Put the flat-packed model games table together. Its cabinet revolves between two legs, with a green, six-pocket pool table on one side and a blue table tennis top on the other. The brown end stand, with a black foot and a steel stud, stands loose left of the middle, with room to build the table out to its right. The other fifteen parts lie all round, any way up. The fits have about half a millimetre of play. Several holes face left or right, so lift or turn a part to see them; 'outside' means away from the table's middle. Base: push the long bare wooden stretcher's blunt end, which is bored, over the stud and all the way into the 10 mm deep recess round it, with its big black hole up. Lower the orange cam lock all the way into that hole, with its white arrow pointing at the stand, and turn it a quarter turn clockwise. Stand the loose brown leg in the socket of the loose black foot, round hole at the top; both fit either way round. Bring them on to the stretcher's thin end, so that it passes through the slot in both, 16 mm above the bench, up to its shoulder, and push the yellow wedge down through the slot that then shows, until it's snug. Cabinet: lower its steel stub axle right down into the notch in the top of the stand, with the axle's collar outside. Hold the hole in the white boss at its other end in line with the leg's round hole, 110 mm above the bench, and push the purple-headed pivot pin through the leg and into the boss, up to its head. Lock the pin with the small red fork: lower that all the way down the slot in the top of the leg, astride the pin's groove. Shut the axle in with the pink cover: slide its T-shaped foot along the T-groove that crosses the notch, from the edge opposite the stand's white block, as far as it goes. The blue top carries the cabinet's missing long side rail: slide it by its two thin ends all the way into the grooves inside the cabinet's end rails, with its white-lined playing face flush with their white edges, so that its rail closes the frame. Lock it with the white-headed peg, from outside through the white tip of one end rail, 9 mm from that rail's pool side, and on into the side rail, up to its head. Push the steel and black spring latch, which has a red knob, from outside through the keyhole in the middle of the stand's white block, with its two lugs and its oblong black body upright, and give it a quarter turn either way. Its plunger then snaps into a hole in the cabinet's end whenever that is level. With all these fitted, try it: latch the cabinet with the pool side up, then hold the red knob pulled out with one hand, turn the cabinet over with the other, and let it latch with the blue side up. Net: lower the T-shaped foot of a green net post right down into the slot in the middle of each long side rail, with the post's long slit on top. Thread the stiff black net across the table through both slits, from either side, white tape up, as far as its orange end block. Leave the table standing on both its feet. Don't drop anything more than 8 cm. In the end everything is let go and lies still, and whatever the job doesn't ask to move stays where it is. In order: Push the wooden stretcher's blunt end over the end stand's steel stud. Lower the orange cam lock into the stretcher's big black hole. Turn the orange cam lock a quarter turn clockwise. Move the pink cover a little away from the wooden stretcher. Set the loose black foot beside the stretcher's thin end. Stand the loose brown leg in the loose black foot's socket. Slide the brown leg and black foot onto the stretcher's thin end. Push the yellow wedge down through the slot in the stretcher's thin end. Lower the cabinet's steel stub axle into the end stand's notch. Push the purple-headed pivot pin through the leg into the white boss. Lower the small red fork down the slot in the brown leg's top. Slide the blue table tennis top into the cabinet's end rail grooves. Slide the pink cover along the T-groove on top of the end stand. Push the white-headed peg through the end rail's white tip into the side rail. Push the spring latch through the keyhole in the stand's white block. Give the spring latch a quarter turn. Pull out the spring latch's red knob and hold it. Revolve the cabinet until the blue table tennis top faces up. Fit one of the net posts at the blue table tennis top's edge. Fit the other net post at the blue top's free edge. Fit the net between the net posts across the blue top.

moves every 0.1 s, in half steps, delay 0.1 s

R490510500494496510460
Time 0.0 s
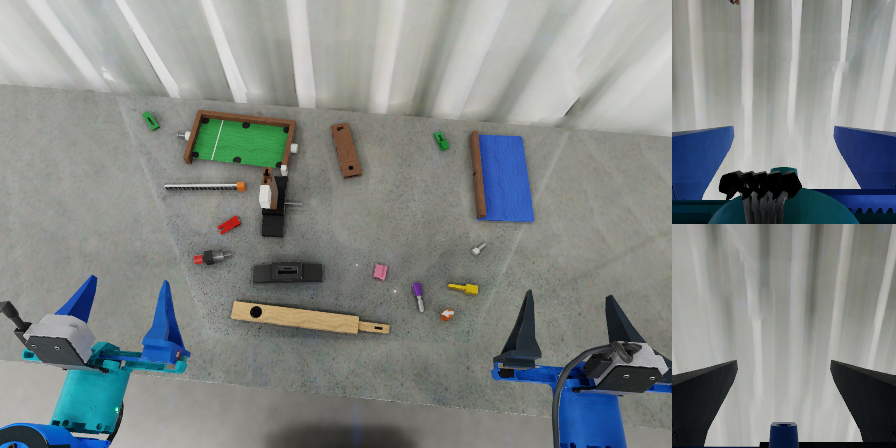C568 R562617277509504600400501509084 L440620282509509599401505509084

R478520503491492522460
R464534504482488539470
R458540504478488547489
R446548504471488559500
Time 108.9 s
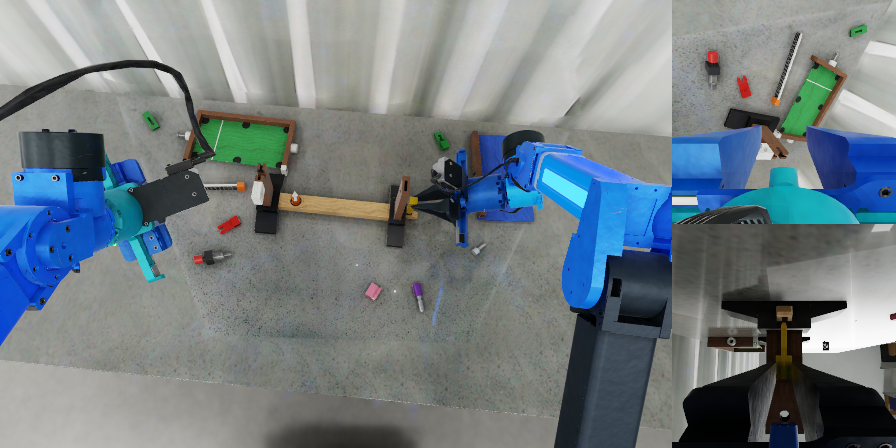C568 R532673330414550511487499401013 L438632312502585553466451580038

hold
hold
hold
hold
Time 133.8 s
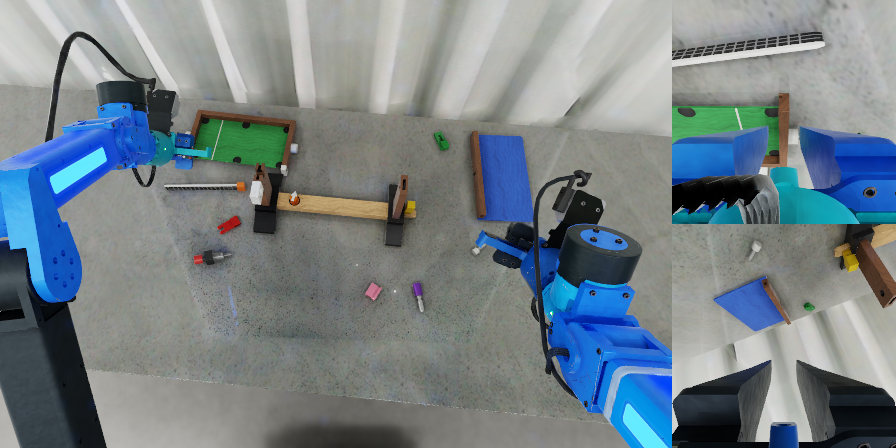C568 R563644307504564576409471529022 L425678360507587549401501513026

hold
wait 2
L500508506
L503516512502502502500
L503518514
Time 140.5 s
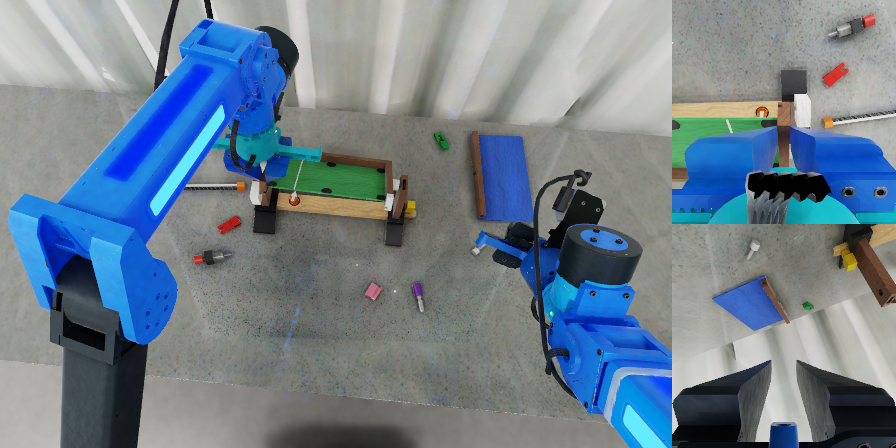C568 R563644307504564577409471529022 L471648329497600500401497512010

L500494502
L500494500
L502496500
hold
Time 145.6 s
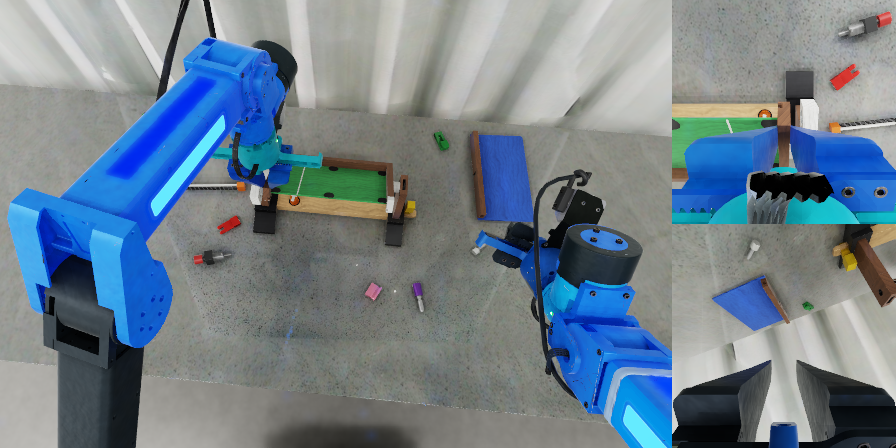C568 R563644307504564577409471529022 L471654329500600501401500510010

L500510500
L500510500500502498491
L500506500
hold
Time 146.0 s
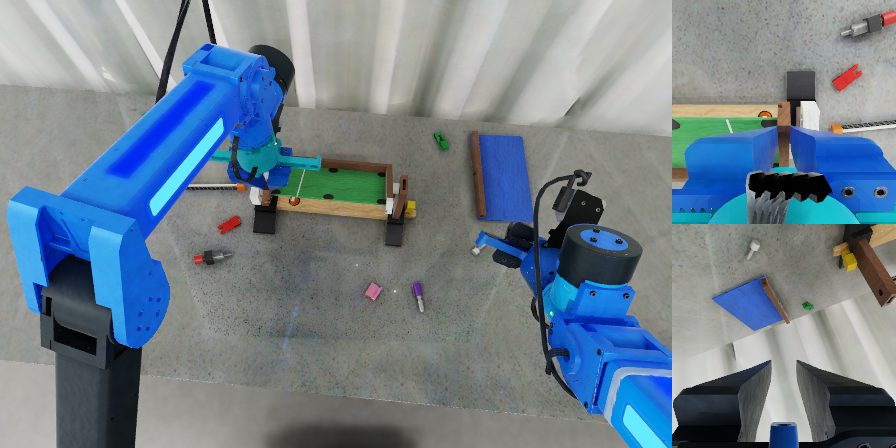C568 R563644307504564577409471529022 L471655329501600501401501511010

hold
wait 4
R498504500496490492500
R494510498493482482500
R488516497489470470500
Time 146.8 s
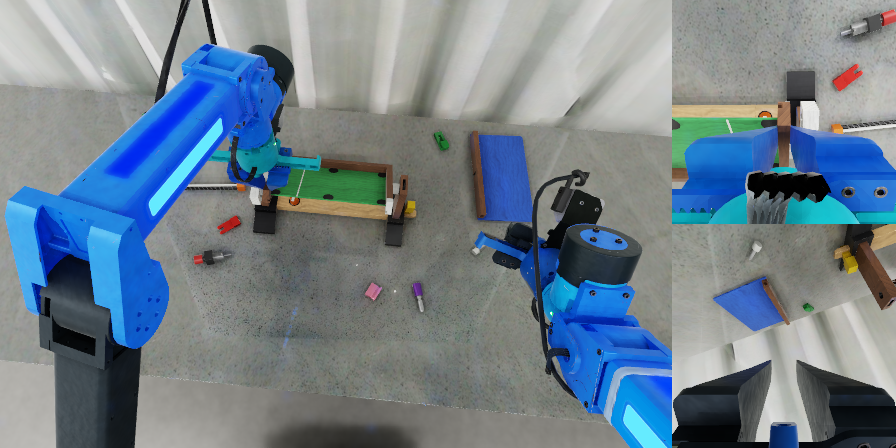C568 R563644307504565576407474527022 L471655329501600501401501511010

R484518497486462465500
R482522497484452455500
R480526495482444449500
R478528493482436447500
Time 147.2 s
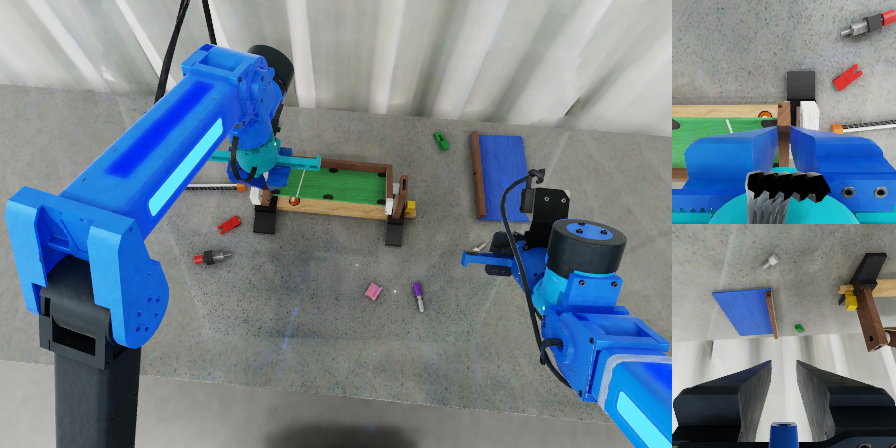C568 R559649306500572569400502499022 L471655329501600501401501511010

R478528493482434447500
R478528493482432449500
R478530493482432451500
R478530491482430453500
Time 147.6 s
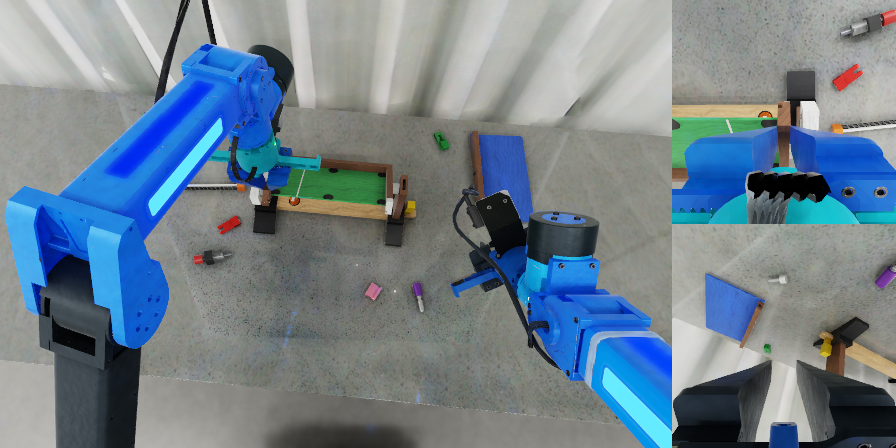C568 R555653305498579562411527462022 L471655329501600501401501511010

R478528491482428453500
R478528491484426455500
R478530491484426459500
R477530489484426461500
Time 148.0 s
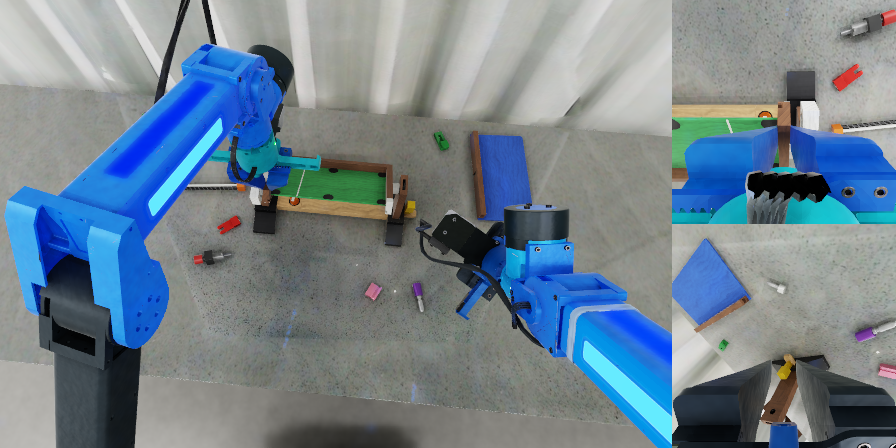C568 R551659303496586550453542423022 L471655329501600501401501511010

R477530489482424463500
R477530489482422465500
R477530489483422467500
R477530487483420469500
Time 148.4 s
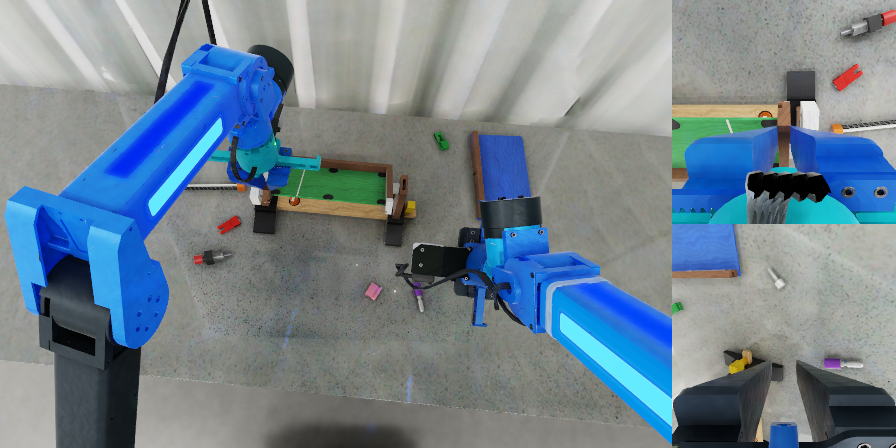C568 R547664302494591540497540409022 L471655329501600501401501511010

R477530487483420471500
R477532485483418473500
R477532485483418475500
R479532483481418477500
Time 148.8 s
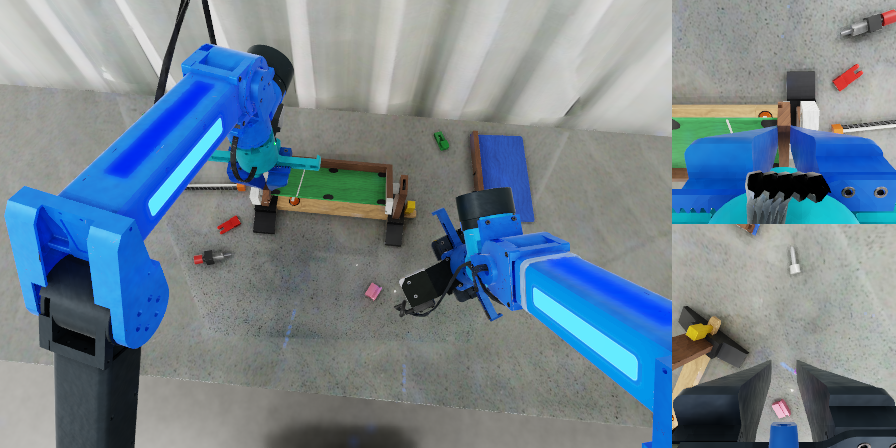C568 R543669301494596529548528417022 L471655329501600501401501511010

R479530483481418479500
R479532481481416481500
R479532481481416483500
R479530481479418485500
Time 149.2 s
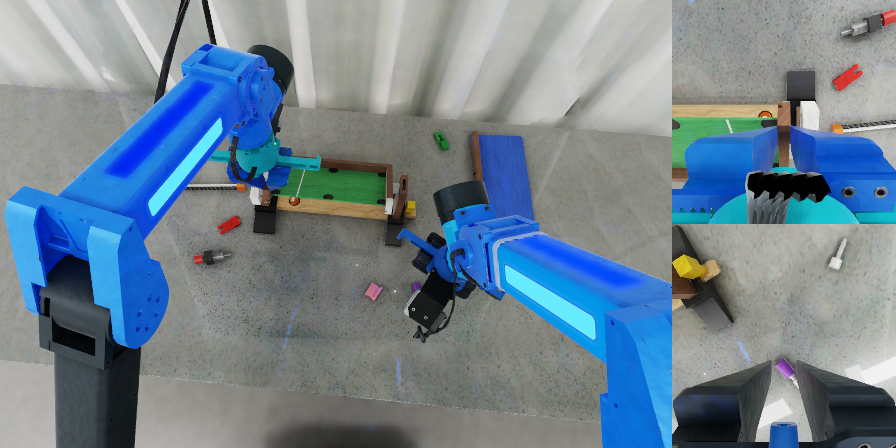C568 R539674300495598517586514451022 L471655329501600501401501511010

R481528481479422487500
R485526481481432489500
R489524478484442491500
R493518480486456493500
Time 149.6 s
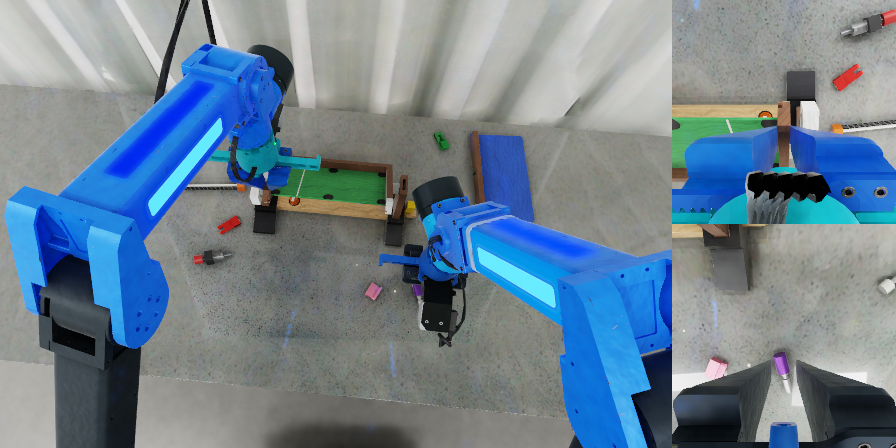C568 R535678299496600507600504493022 L471655329501600501401501511010

R495514482486464495500
R499510486488478497500
R501508486492490498500
R501506486494498498500
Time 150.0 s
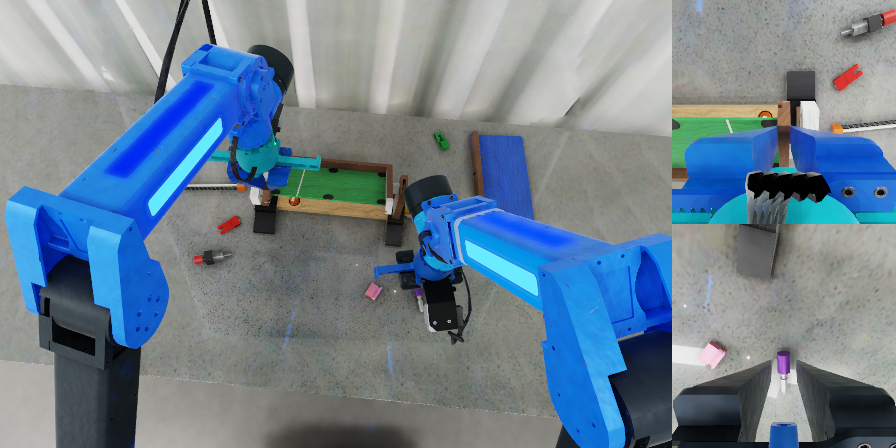C568 R534680298497600502599502512022 L471655329501600501401501511010

R501506486494500498500
R503506486494500498500
R503506486494500498500
R503504488494500498500
R502502492
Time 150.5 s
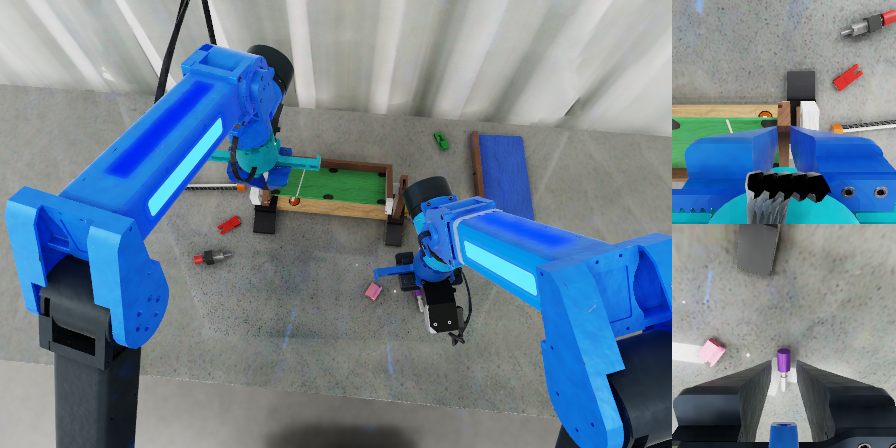C568 R534680297498600500599502513022 L471655329502600501401501511010

R500502496
hold
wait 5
R502508500
R502518502498500502500
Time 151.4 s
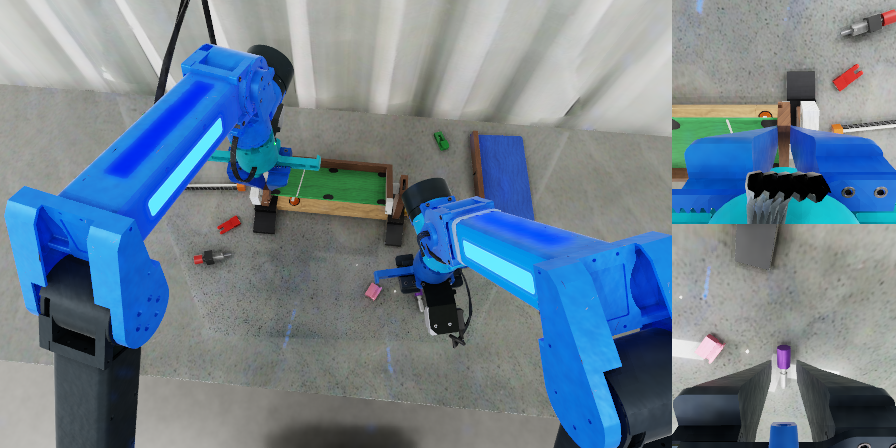C568 R534681297498600499599502513022 L471655329502600501401501511010

R500522502
R500520502
R498516504
R498516502
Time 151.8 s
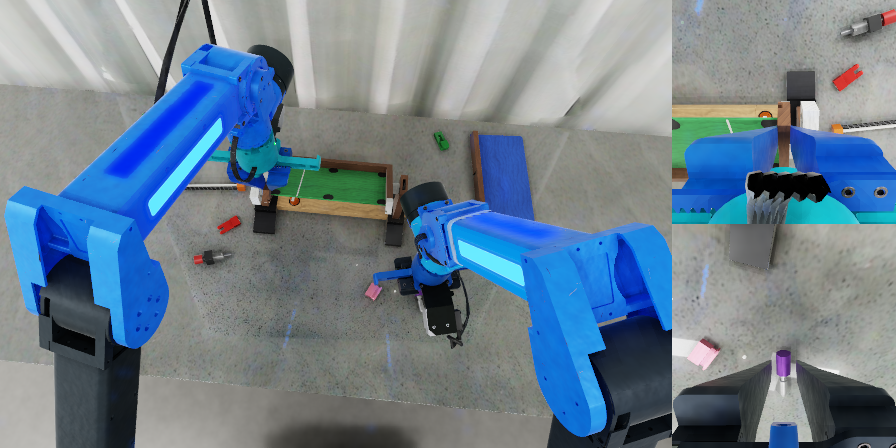C568 R534684297498600499599502513022 L471655329502600501401501511010

R500516500
R500516500
R500514498
R500508498
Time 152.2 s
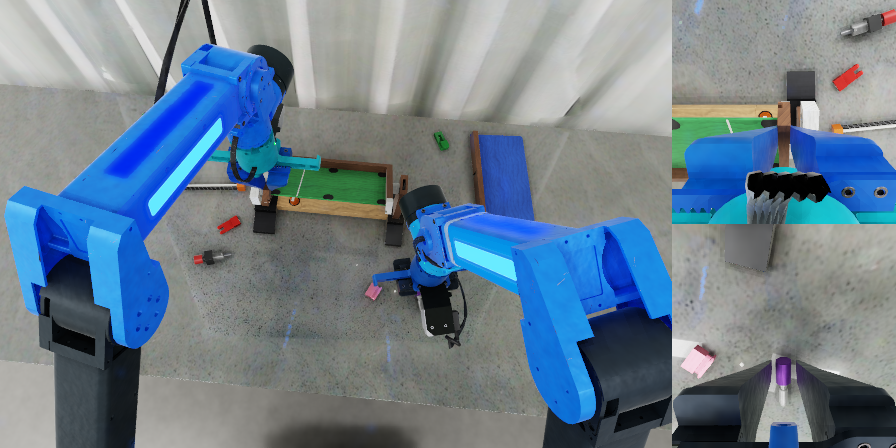C568 R534687297498600499599502513022 L471655329502600501401501511010

R500504498
hold
hold
R500502498500500502484
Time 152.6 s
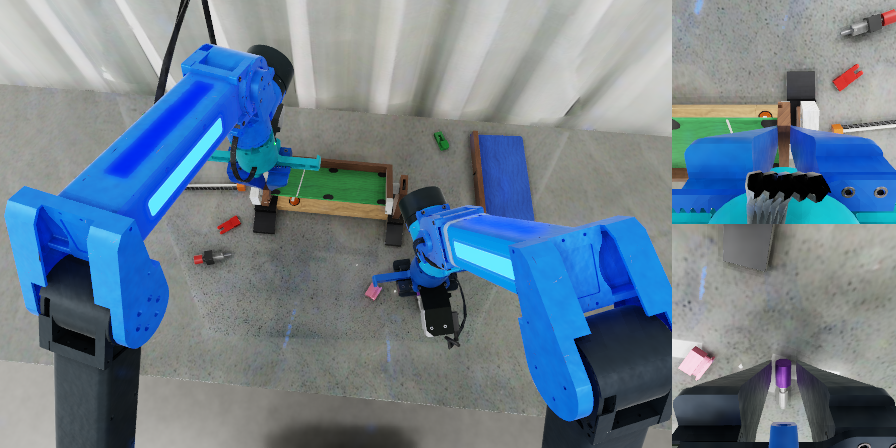C568 R534687297498600499599502513022 L471655329502600501401501511010

R500502498500500500484
R500500500500500500493
R500500500500500500494
R500500500500500500494
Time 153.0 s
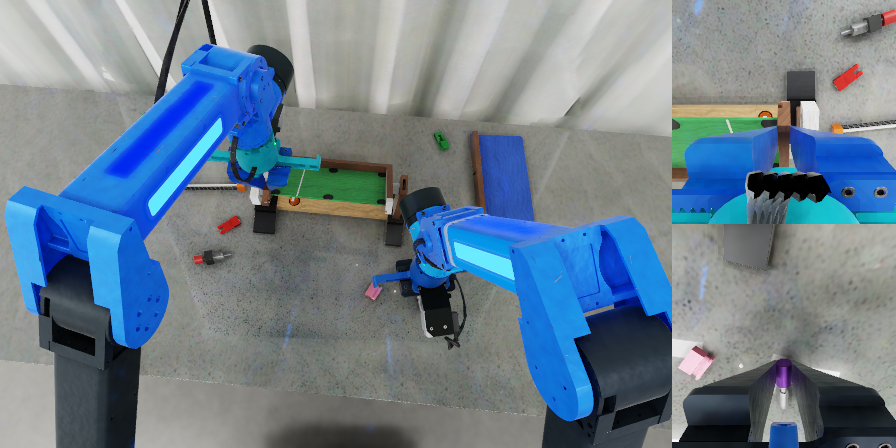C568 R534688297498600499599502513013 L471655329502600501401501511010

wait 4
R500482500
R500462500
R510446502500512500490
R520442505500526500490
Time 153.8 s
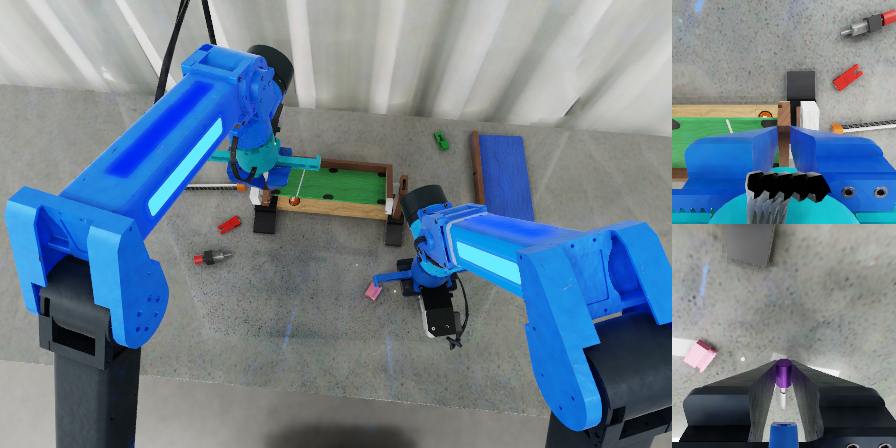C568 R534684296498600499599502512013 L471655329502600501401501511010

R540444508500550500490
R553444512500566500490
R555444518500576500490
R549446522500580500490
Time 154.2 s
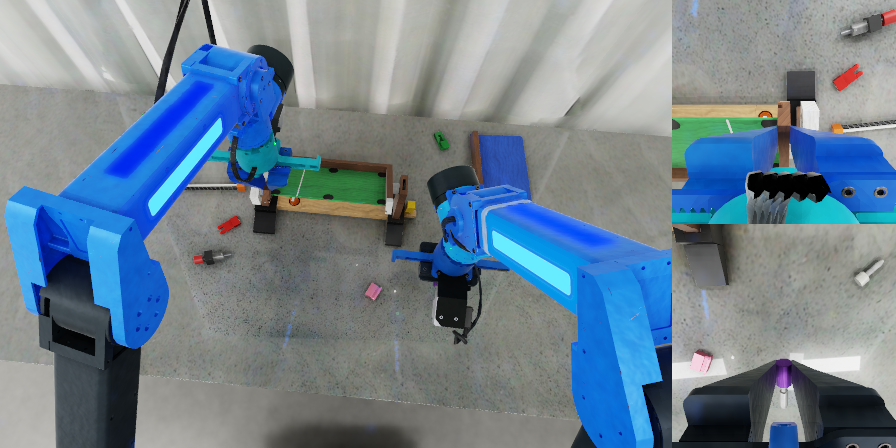C568 R542674299498600500598502481013 L471655329502600501401501511010

R537452526500580500490
R527456533500582500490
R516464541500582500490
R508472546498582500490
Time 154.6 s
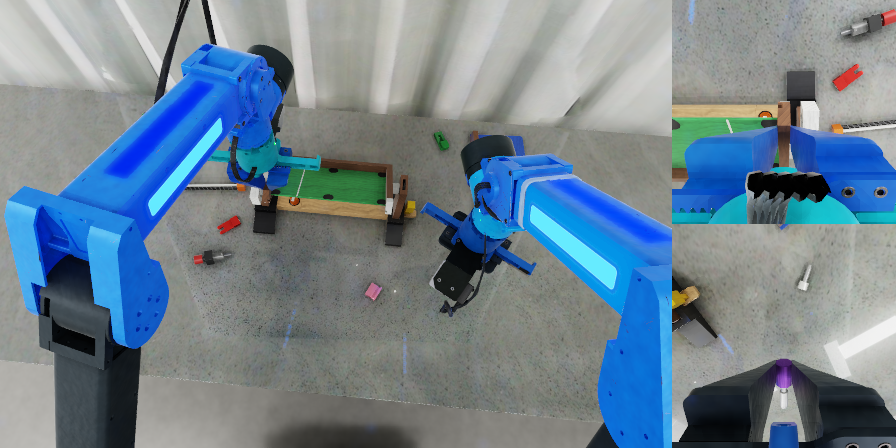C568 R549666305498600501577502436013 L471655329502600501401501511010

R494480552498582500490
R485482561498582500490
R475488563498580500490
R469492561498576500490
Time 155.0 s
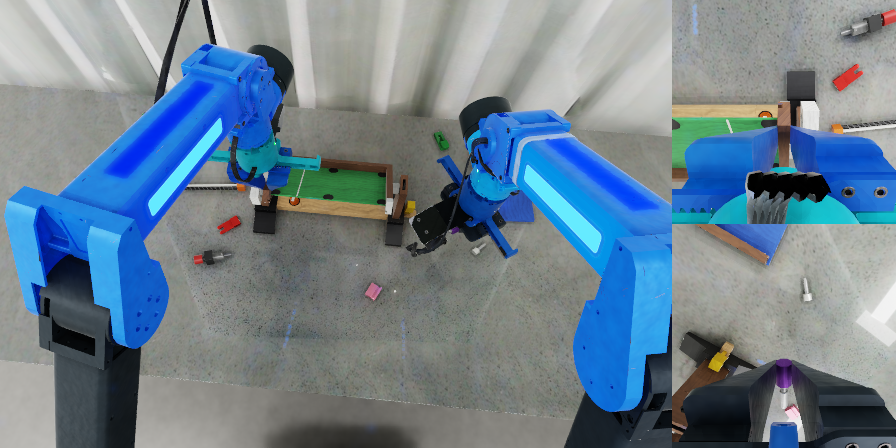C568 R547662318499600502532502405013 L471655329502600501401501511010

R468496553498564500490
R474498545500554500490
R480498535500542500490
R481498531500536502490
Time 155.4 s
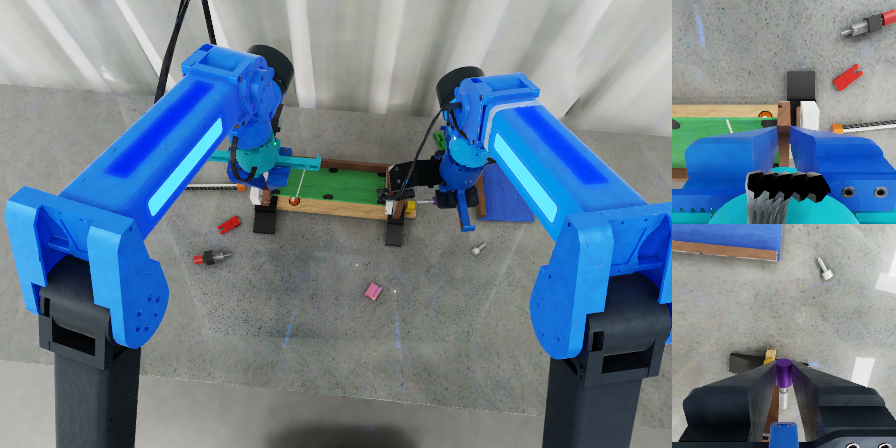C568 R542662327500600501501501400013 L471655329502600501401501511010

R489498519500522502490
R494498506500510500490
R494498502
R494498504
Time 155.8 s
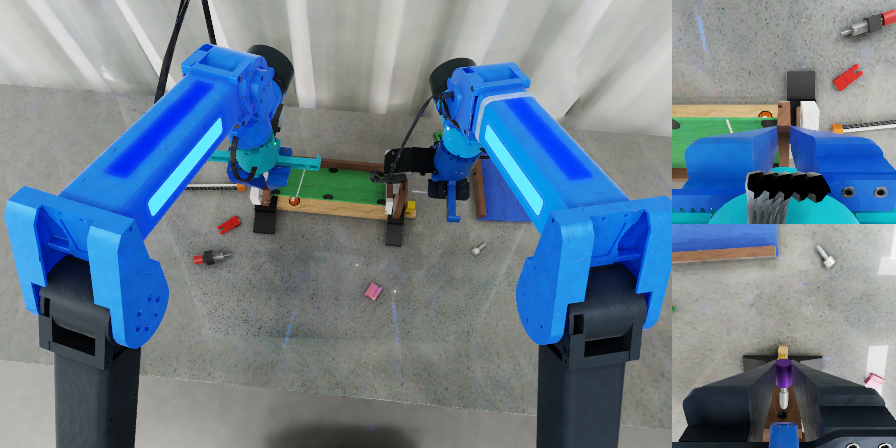C568 R541662330500600501490501401013 L471655329502600501401501511010

R496498504
R498498504
R498498504
R498498504
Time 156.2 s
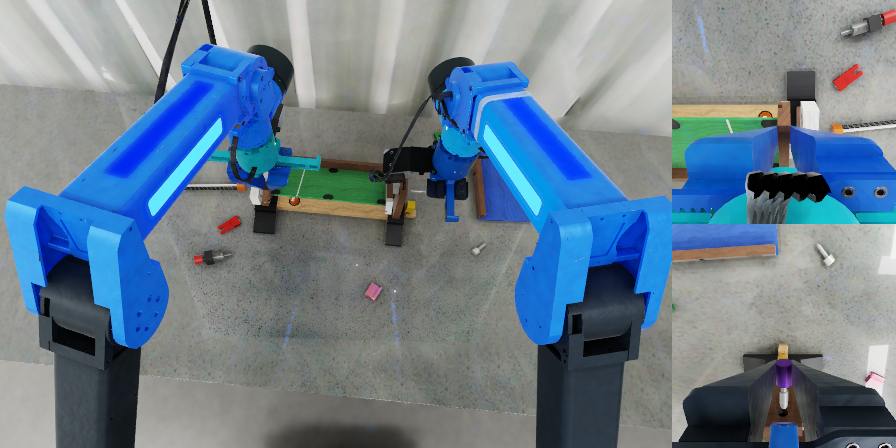C568 R540662330500600501489501401013 L471655329502600501401501511010

hold
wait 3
R498502500
R496502500
R496502500
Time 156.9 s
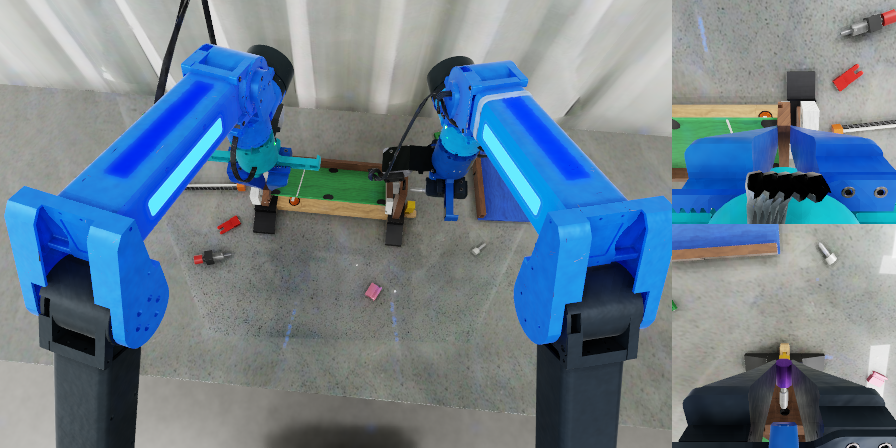C568 R540662330500600501489501401013 L471655329502600501401501511010

hold
hold
hold
R496500500502498500490
R494500502
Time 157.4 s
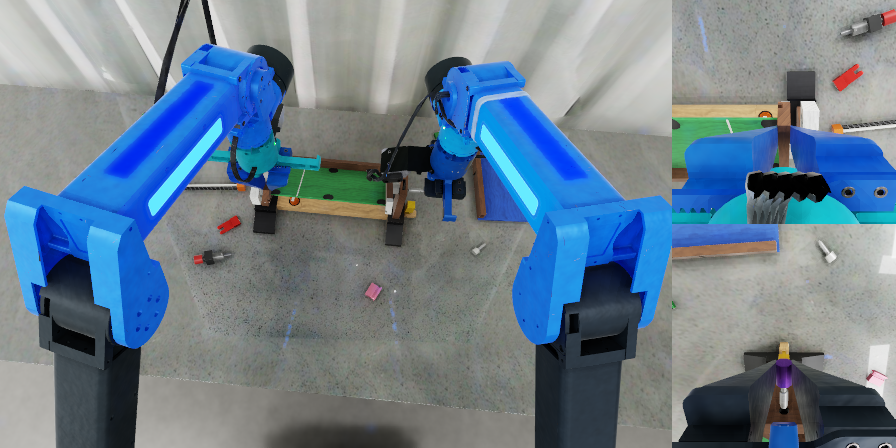C568 R540662330500600501489501401013 L471655329502600501401501511010

R492500500
R492496502
R492496502
R490498502
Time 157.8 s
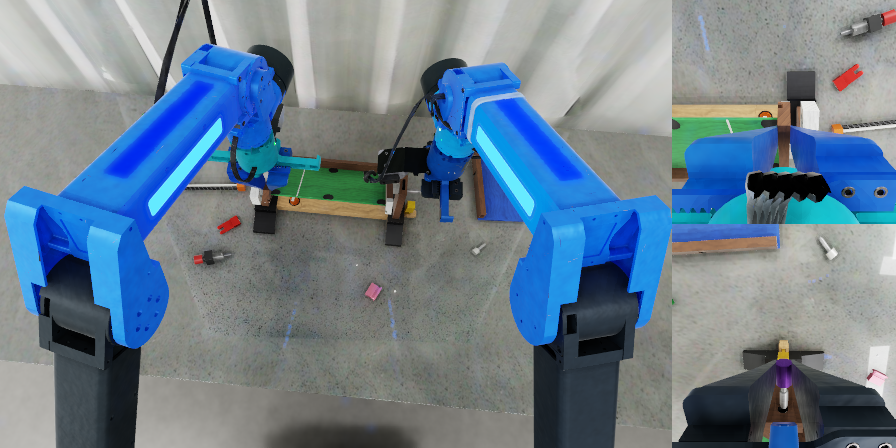C568 R538662330501600502490502401013 L471655329502600501401501511010

R490500500
R492500500
R492500500
R494500500
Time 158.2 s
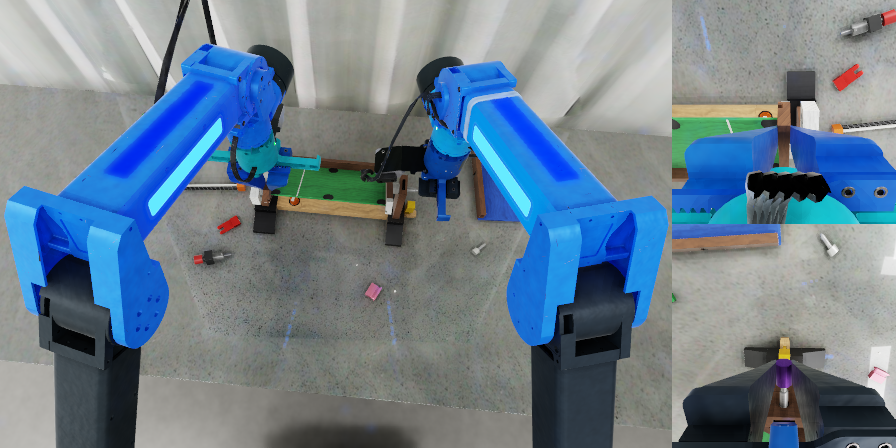C568 R537662330501600502490502401013 L471655329502600501401501511010

R494502500
hold
hold
hold
hold
L500500500500498500491
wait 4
L500500502
L500500502
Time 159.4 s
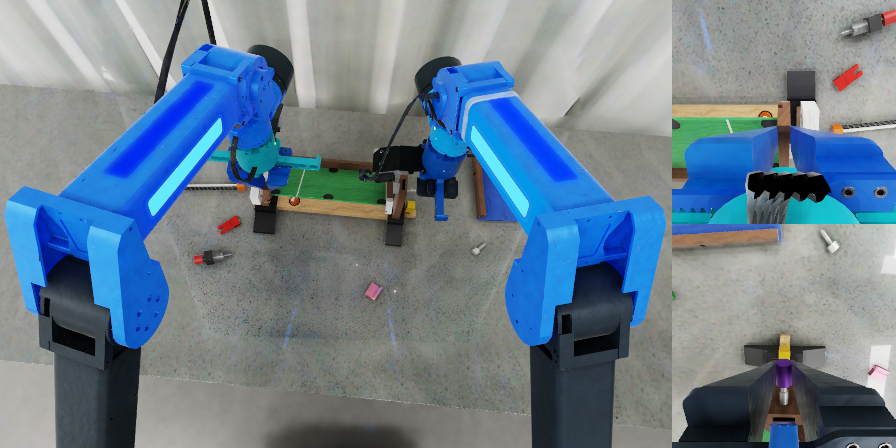C568 R537662330501600502490502401013 L471655329502600501401502510010

L500500500
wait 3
R496500500
R494500500
R492500500
R492500500
R492500500
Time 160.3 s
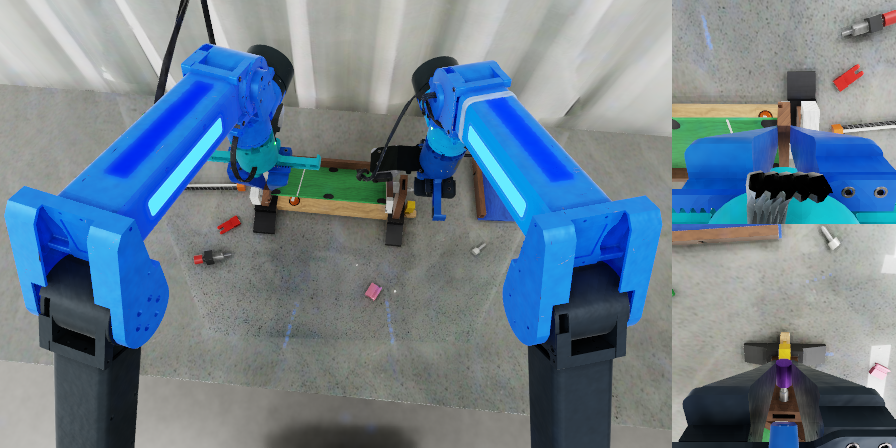C568 R536662331501600502490502401013 L471655329502600501401502510010

R492500500
R492500500
R490500500
R486500501
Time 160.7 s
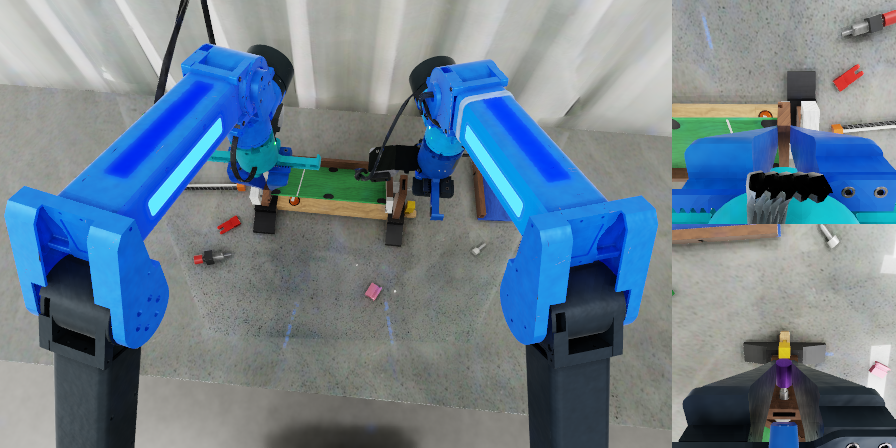C568 R535662331501600502489502401013 L471655329502600501401502510010

R484500501
R482500501
R486500501
R492500500
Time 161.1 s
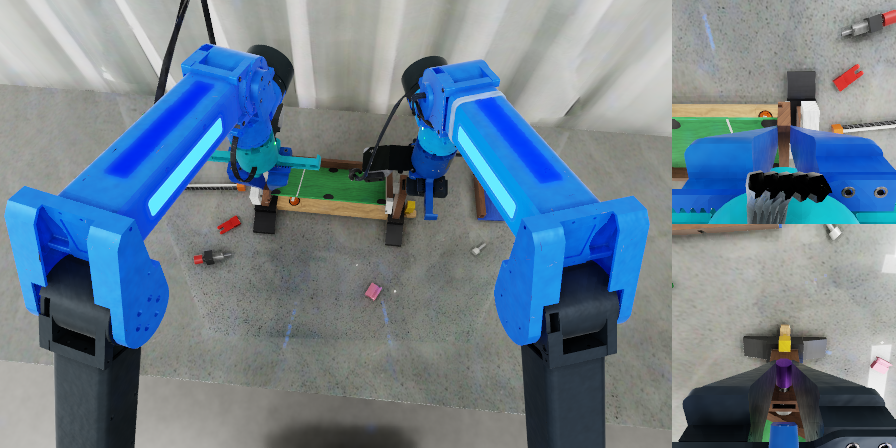C568 R533662331501600502490502401013 L471655329502600501401502510010

R494500500
R492500500
R492500500
R494500498
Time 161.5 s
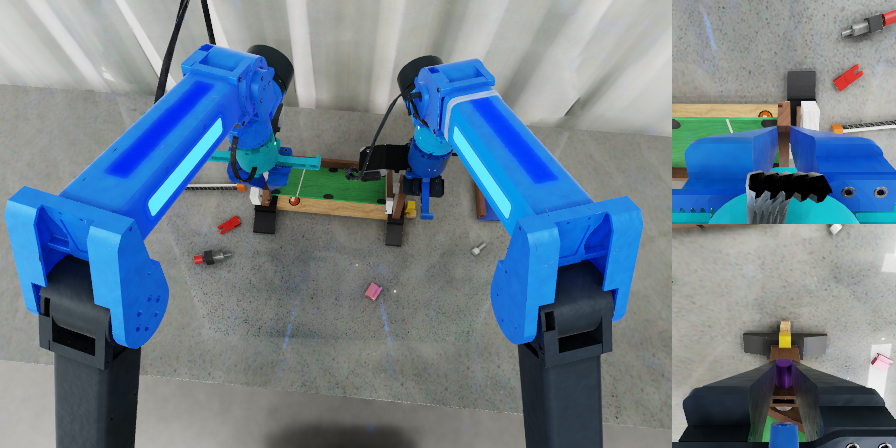C568 R532662331501600502490502401013 L471655329502600501401502510010

R494500498
R496500500
R496500500
R496500500
R496500500
R496500500
R496500498
R496500500
R496500500
R496500500
R496500500
R496500500
R496500500
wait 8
R498500500500498502514
R498500500500498502510
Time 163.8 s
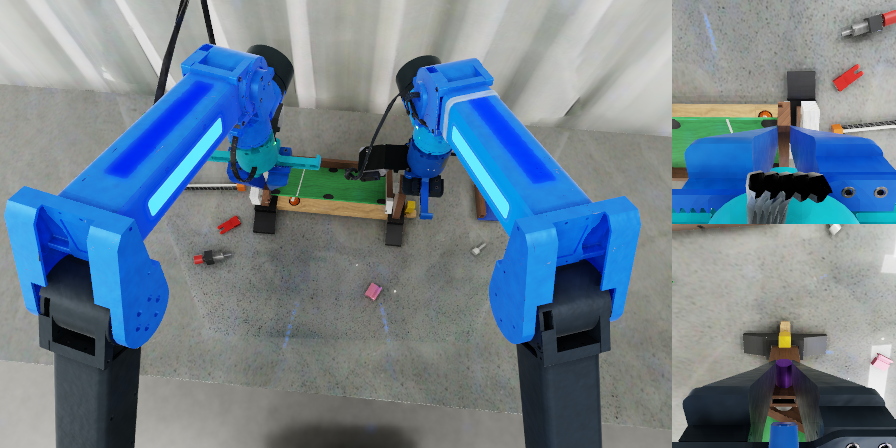C568 R531662331501600502490502401014 L471655329502600501401502510010

R500500500500498500506
R512498499
R512498499
R512498499
R512498499
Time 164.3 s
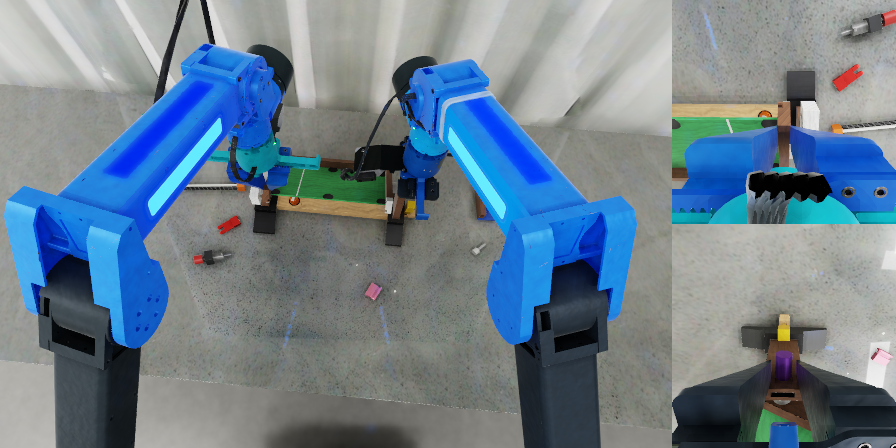C568 R530662331499600502491502400022 L471655329502600501401501510010

R510498500
R510498500
R508498500
R506498502
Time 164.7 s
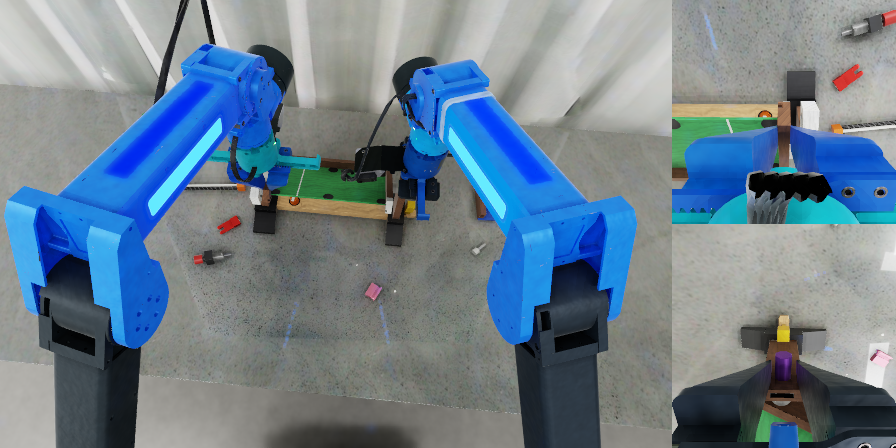C568 R530662331500600502491502400022 L471655329502600501401502510010

R504498502
hold
hold
hold
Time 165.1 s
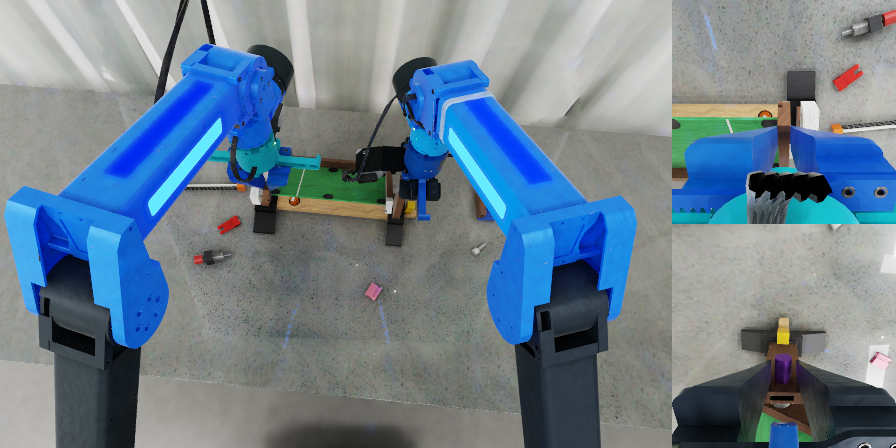C568 R530662331501600502491502400022 L471655329502600501401502510010

R500478500
R500456500
R521450485516506503500
R541454468530512505500
R570460461556522508500
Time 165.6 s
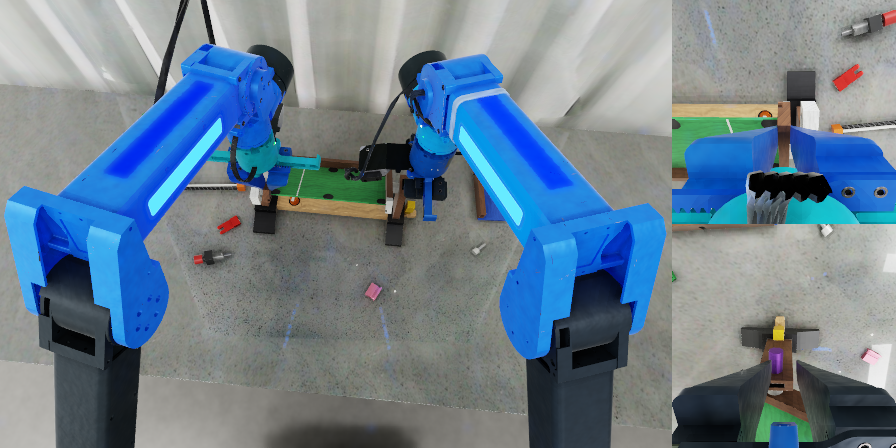C568 R534654326500600508489508401022 L471655329502600501401502510010

R586466456575526511500
R592464458583528510500
R589458466585526510500
R575460473573522511500
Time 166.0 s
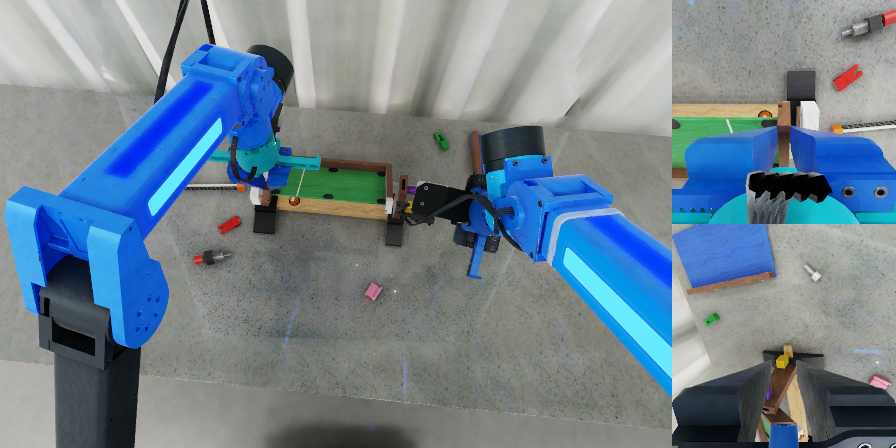C568 R550651314499589545473543414022 L471655329502600501401502510010

R561460479562518509500
R543466486548514508500
R535470486540510506500
R518478497526506505500
